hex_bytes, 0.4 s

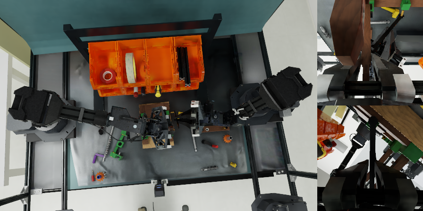R 81 930 152, -97 24 5, 10 59 -80, 7. L 47 844 99, 50 86 5, -11 0 99, 15. Camera 1043, 0 98 22, 100 0 0

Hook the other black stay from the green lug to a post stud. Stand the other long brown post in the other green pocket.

81D7F180681E804814FFF800800800800800800FFF
